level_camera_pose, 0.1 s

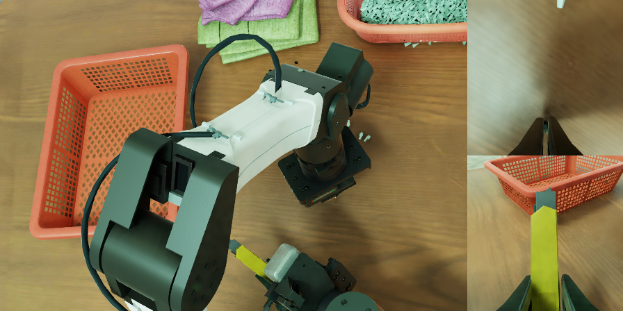R -166 773 199, -77 26 58, 60 0 80, 20. L -90 832 324, -2 100 -4, 90 4 43, 4. Camera 852, -24 88 41, 96 27 0
R459693300423526558560500580020 L477708331498600496590504543004

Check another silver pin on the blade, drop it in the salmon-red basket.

R459693300423526558560500580000 L474691333502600504598498521000
